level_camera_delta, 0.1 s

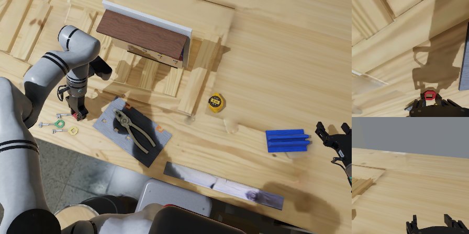R 443 636 115, 7 58 81, 100 -4 -6, 64. L -345 774 189, -34 87 -34, 70 -1 -71, 28. Camera 794, 0 97 22, 100 0 0

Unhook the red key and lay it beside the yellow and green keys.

L499504500500500500490
